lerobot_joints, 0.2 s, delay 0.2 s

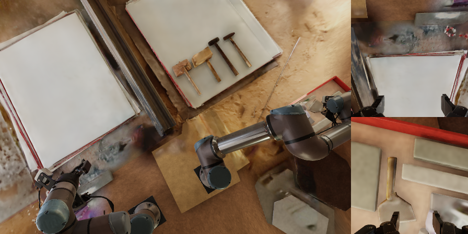R joints -11 -41 65 -115 -94 -113, -34 -1010 128, -7 -1 -100, -22 98 1, 53. L joints 71 -127 112 -102 -81 -15, 373 282 518, 48 1 -88, 0 100 1, 87. Camera 196 -87 1408, 16 -9 -98, -52 -86 0
{"right_j1.pos": -10.8, "right_j2.pos": -41.4, "right_j3.pos": 65.3, "right_j4.pos": -115.0, "right_j5.pos": -94.4, "right_j6.pos": -112.9, "right_grip.pos": 61, "left_j1.pos": 71.4, "left_j2.pos": -126.8, "left_j3.pos": 112.1, "left_j4.pos": -102.2, "left_j5.pos": -80.7, "left_j6.pos": -15.5, "left_grip.pos": 100}

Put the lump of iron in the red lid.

{"right_j1.pos": -8.9, "right_j2.pos": -52.2, "right_j3.pos": 89.3, "right_j4.pos": -128.3, "right_j5.pos": -95.4, "right_j6.pos": -115.6, "right_grip.pos": 62, "left_j1.pos": 71.4, "left_j2.pos": -126.8, "left_j3.pos": 112.1, "left_j4.pos": -102.2, "left_j5.pos": -80.7, "left_j6.pos": -15.5, "left_grip.pos": 100}
